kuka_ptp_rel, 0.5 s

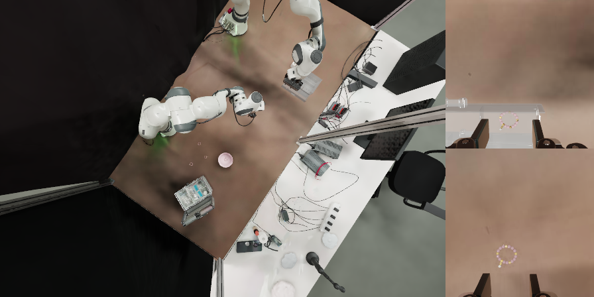R joints 26 37 20 -101 -18 135 -27, 478 -71 61, 0 -1 -100, 99 -17 0, 40. L joints -3 32 -24 -97 16 126 58, 620 271 136, -1 0 -100, -100 1 1, 45. Camera 500 -452 1294, -2 3 -100, 82 57 0

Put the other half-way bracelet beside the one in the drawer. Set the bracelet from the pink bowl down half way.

R: PTP_REL {A1 -8.03, A2 -5.67, A3 1.30, A4 -9.27, A5 0.79, A6 3.53, A7 -10.39}
R: GRIP(35.7)
L: PTP_REL {A1 -5.29, A2 1.61, A3 -0.53, A4 0.06, A5 1.46, A6 1.25, A7 -6.44}
L: GRIP(54.1)
